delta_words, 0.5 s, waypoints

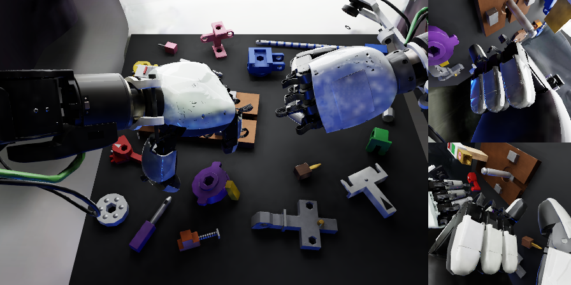R 117 397 349, -22 95 21, 90 12 41, 16, tips 40 93 66, 43 51 71, 23 74 5, 38 72 -9, 49 71 -26. L -32 416 254, 32 85 -41, 80 -1 59, 73, tips 30 -121 77, 31 -22 80, 17 -76 7, 31 -76 -4, 42 -80 -24. Camera 463, -2 83 56, 100 3 0

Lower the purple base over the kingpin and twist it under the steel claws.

R left 3 near 1 tipaway 0 open 6t500500500i500501500 L right 12 down 29 near 17 tipnear 1 close 2t500500500i500500500
